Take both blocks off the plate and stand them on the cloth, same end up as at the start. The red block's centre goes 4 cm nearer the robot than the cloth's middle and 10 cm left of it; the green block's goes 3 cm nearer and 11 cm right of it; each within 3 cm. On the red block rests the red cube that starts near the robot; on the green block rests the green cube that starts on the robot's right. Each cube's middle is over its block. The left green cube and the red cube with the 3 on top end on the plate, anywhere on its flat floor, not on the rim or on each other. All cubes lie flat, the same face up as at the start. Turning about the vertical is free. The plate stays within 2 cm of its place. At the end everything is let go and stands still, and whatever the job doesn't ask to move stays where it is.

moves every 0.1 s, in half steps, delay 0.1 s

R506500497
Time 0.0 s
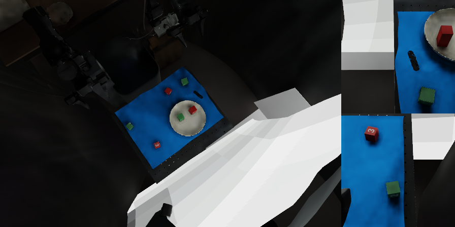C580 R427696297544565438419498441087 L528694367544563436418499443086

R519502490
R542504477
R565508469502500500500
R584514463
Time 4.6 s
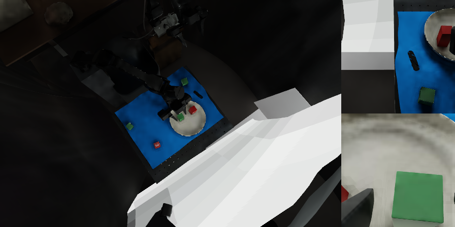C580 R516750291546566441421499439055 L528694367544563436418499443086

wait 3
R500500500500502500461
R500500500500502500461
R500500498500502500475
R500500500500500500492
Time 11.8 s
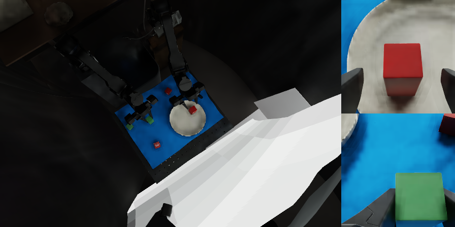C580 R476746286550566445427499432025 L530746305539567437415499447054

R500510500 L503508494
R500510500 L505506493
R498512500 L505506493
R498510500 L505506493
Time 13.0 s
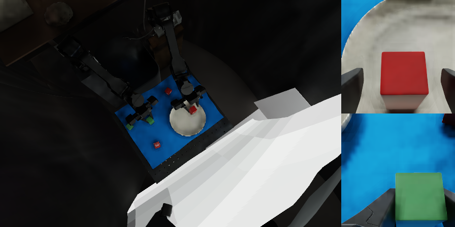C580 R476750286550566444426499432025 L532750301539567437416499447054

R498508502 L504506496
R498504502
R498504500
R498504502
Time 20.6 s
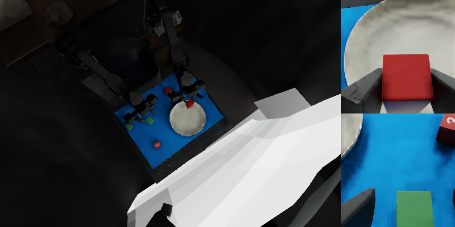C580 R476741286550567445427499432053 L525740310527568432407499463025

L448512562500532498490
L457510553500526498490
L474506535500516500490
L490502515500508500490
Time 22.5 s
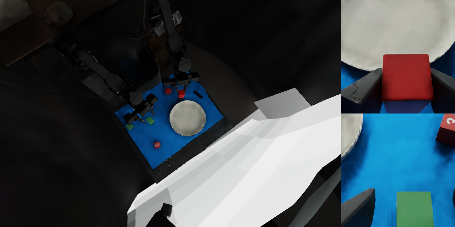C580 R476741286550567445426499432053 L516741320513567427402499481025

R516506462506512501500
R520510447506518503500
R523516437506522503500
R523520431506524503500
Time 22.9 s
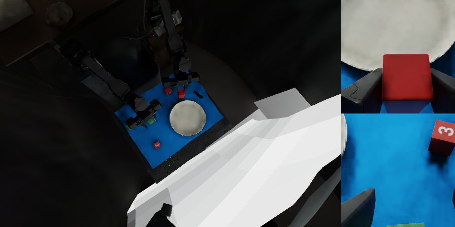C580 R480743277543570442420500440053 L516741320513567427402499481025

R518524428508526503500
R513528430509526505500
R507530439506524503500
R505528449504520504500
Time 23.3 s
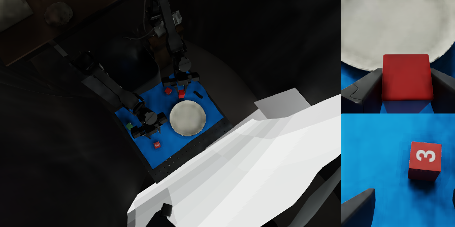C580 R482748263530574439410500456053 L516741320513567427402499481025

R504522463502514502500
R502514478502508502500
R501508492
hold
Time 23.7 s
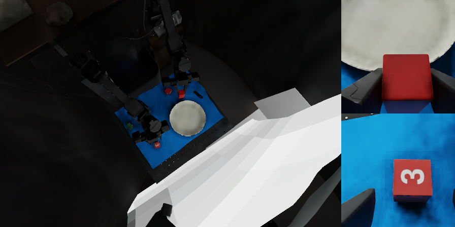C580 R483752258525575438408499462053 L516741320513567427402499481025

hold
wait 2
R502506496 L498510500
R501510492 L500516498
R505508491 L500520500
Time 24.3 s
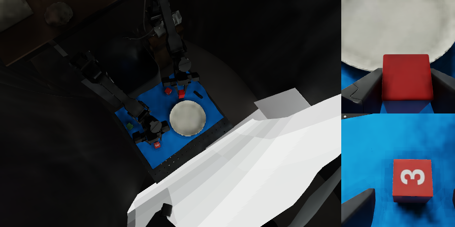C580 R483753257524575439408499462053 L516742320513567427402499481025

R503508492 L500518500
R505506493 L500518500
R503506494 L500516500
R505504493 L500514500
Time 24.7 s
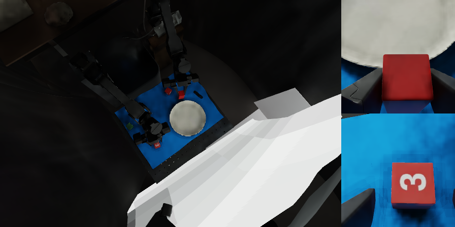C580 R483754256524575438407499462053 L516745320513567427402499481025

R505502493 L500514500
R503504494 L500512500
R504504496500502500500 L502512502
R502504498 L500510500
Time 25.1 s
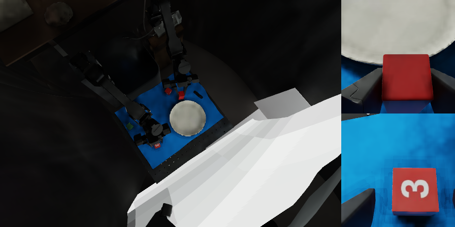C580 R484756254524575438407499462053 L516747320513567427402499481025

R502502496 L500510500
R504504496 L500510500
R504504496 L500510500
R502506496 L500512502
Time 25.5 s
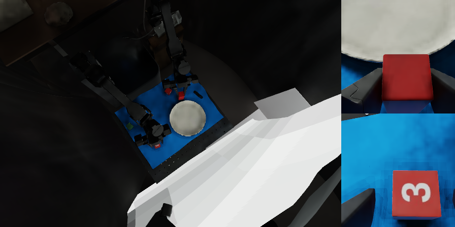C580 R484756254524575438407499463053 L516749320513567427402499481025

R504504498 L500510500
R504502498 L500510500
R504504496 L500512500
R504502498 L500508500
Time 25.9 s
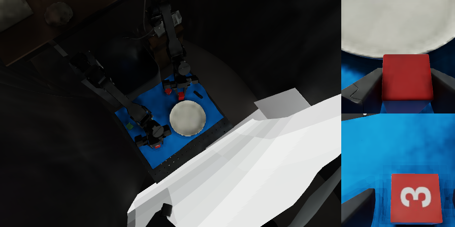C580 R485757253524575438407499463053 L516751320513567427402499481025

L500504502
hold
hold
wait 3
R500500500500500498465 L500500500500500500527
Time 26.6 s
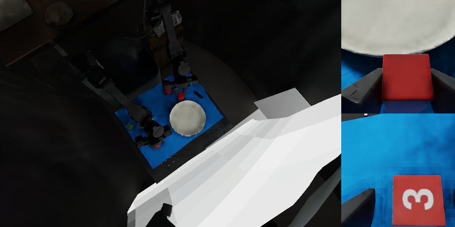C580 R485757253524575438407499463053 L516751320513567427402499481025

R500500500500500500465 L502500500500500500527
R500500500500500500480 L500500498500500500520
R500500500500500500493
R500504500500500500493
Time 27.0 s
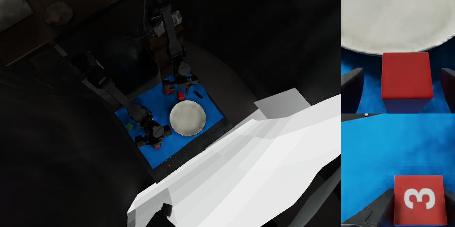C580 R485757253524575438407499463026 L517752320513567427402499481053

R500500500500500500493
R500488500 L500486500
R500476502 L500474502
R500470502 L500470502
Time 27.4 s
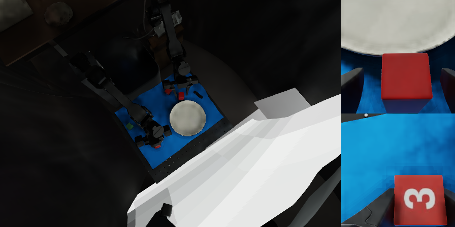C580 R485756253524575439407499463026 L516750320513567427402499481053

R500468502 L498468500
R498474500 L500474500
R500476500 L500474500
R500472500 L500472500
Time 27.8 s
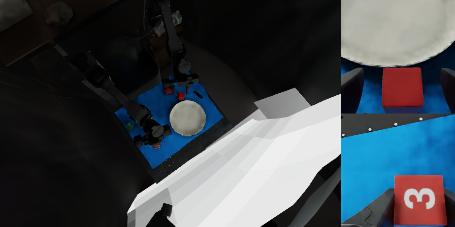C580 R485750253524575438407499463026 L516744320513567427402499481053

R500468502 L500468500
R498470500 L500468500
R500474500 L500474500
R500486500 L500486500
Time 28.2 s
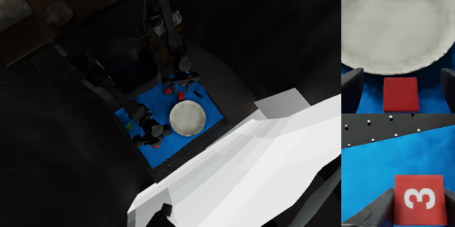C580 R485744253524575438407499463026 L516738320513567427402499481053

hold
hold
hold
L509520531508494501500
L525564602525482505500
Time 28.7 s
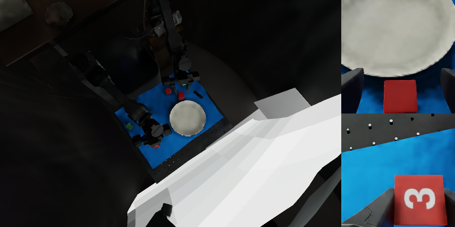C580 R485744253524575438407499463026 L516739322513568428402499481053

L527600660540474512500
L518586645535478510500
L506540570517490504500
L502506514
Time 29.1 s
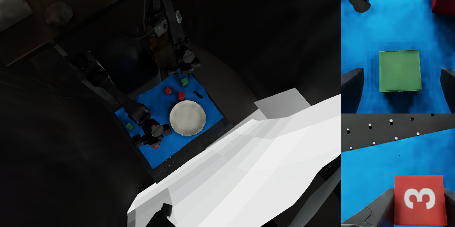C580 R485744253524575438407499463026 L521754347518583447406500467053

L500496498
hold
hold
R509502507500494500490
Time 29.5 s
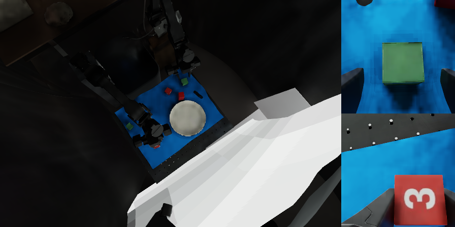C580 R485744253524575438407499463026 L521753347518582446406500467053

R533506529502476502490
R563508558504454504490
R587510583505436506490
R598508602502424504490
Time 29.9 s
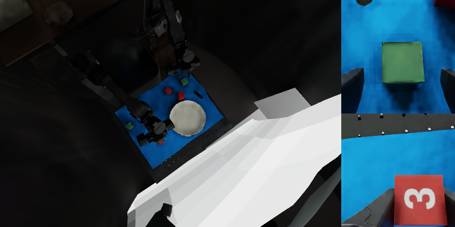C580 R495746263538577449420499440026 L520753347518582446406500467053

R597502614498418500490
R589500619496420496490
R574500611496428496490
R554496591495442494490
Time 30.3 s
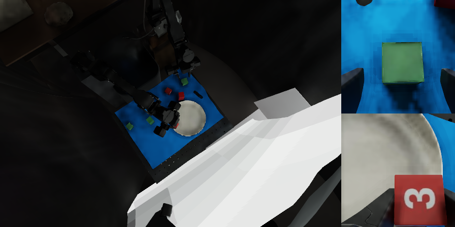C580 R513747286560576476463499407026 L521753347518582446406500467053

R530494555498464496490
R513498523500486498490
R502496504
hold
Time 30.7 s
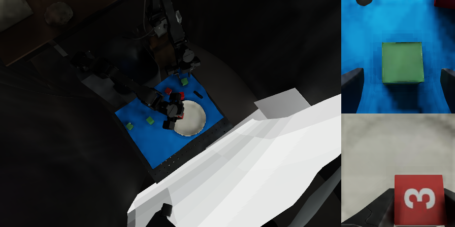C580 R517747293564575485479499402026 L521753347518582446406500467053

hold
R502496498
hold
hold
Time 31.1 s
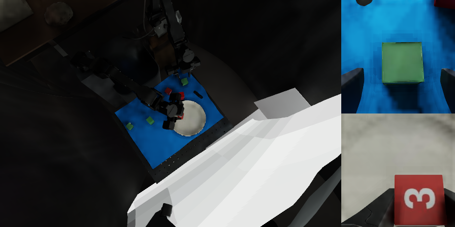C580 R517746293564575485478499402026 L520753347518582446406500467053

hold
hold
R500510500 L502506498
R500514500 L503508494
R500520502 L503510492
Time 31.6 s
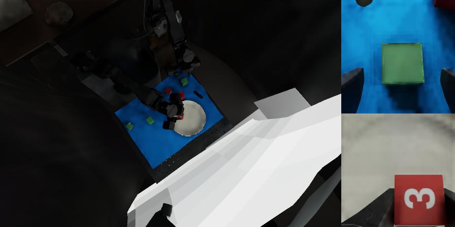C580 R517748293564575485478499402026 L521754346519582446406500467053

R500518500 L503510494500498500500
R500512500 L501508494
R500514502 L502508496
R500512500 L502508496
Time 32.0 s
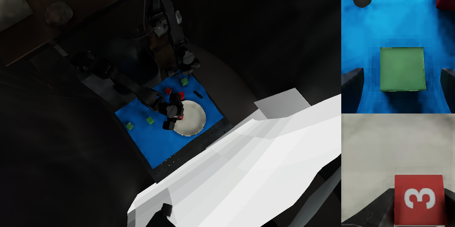C580 R517751293564575485478499402026 L521755345519582446406500467053

R500512500 L504508496
R500510500 L502506496500498500500
R500510502 L502504496
R500510500 L502506496
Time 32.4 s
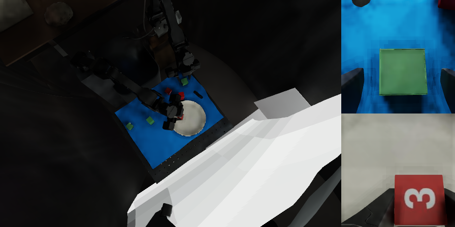C580 R517753293564575485478499402026 L521756344519582446406500466053

R502508500 L502506496
R502510500 L502506498
R500510500 L502504496
R500510500 L502504496500498500500
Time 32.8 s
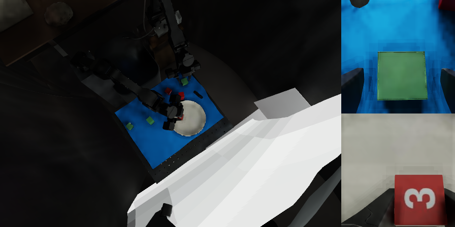C580 R517755293564575485478499402026 L521757344519582446406500466053

R500510500 L502506496
R500510500 L502506496
R500512502 L502506496
R500506500 L502504498
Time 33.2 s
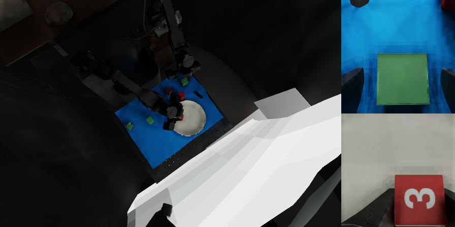C580 R517756293564575485478499402026 L522758343520582446406500465053

hold
hold
hold
hold
R500500500500500500529 L500500500500498500466
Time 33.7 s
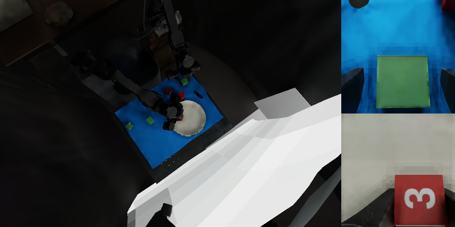C580 R517757293564575485478499402026 L522759343520582446406500465053

R500500500500500500529 L498500500500498500466
R500500502500500500521 L500502500500500500481
L500502500500500500494
L500500502500500500493
